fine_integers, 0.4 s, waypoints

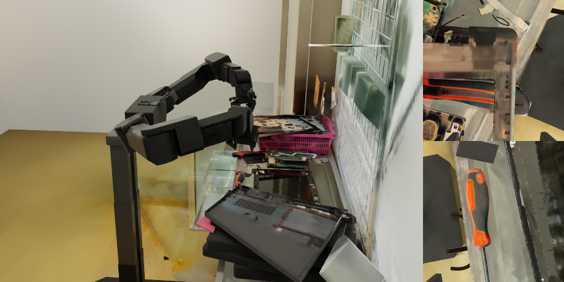R 510 -247 174, 8 51 -85, 98 -20 -3, 57. L 502 93 178, 12 -31 -94, -91 -41 2, 43. Base. Camera 543 -1787 759, -9 94 -34, 100 10 0
50953,-24651,17373,-21126,-17140,-5663,5715,50179,9252,17802,24481,-15871,4046,4349,0,0,0

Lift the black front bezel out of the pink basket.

50635,-24400,17451,-20860,-17253,-5764,5772,49182,9966,18181,24269,-16207,4051,4397,0,0,2
